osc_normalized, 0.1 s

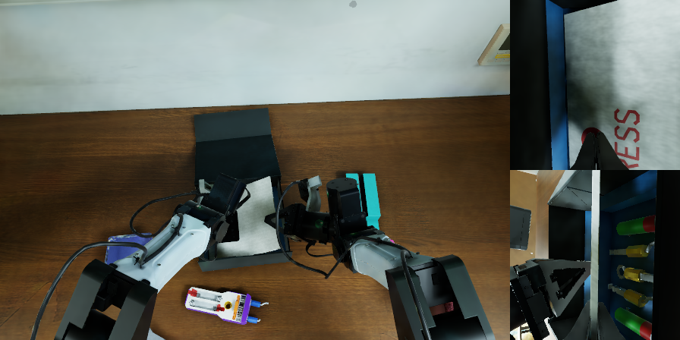R 391 -40 90, 32 83 -45, 4 -49 -87, 3. L 398 86 38, 33 5 -94, 7 -100 -2, 0. Camera 60 -7 941, 47 0 -88, -3 -100 -1

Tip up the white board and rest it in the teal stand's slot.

[-0.001, 0.003, -0.002, 0.000, 0.000, 0.000, 1.00, -0.004, 0.004, -0.004, 0.007, 0.002, -0.001, 1.00]
